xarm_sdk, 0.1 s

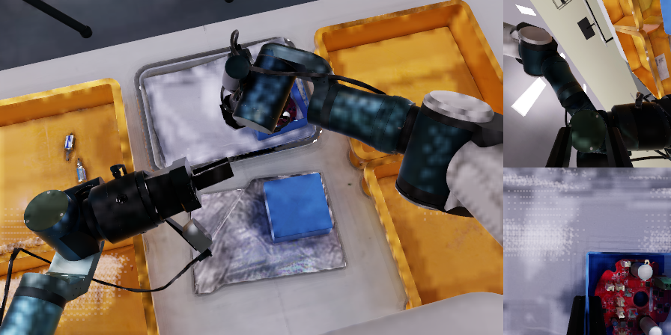R 483 -42 45, 34 3 -94, 8 -100 0, 3. L 309 46 224, 11 -99 7, 51 0 -86, 33. Camera 63 67 875, 34 -9 -94, -26 -97 0
right.set_servo_cartesian([482.8, -41.5, 44.7, 180.0, -20.0, 4.6])
right.set_gripper_position(51)
left.set_servo_cartesian([309.2, 45.7, 224.0, -85.3, 30.6, -171.1])
left.set_gripper_position(585)

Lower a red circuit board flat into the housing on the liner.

right.set_servo_cartesian([483.1, -39.9, 46.1, 180.0, -20.1, 3.7])
right.set_gripper_position(0)
left.set_servo_cartesian([309.4, 45.8, 224.0, -85.4, 30.6, -171.1])
left.set_gripper_position(600)
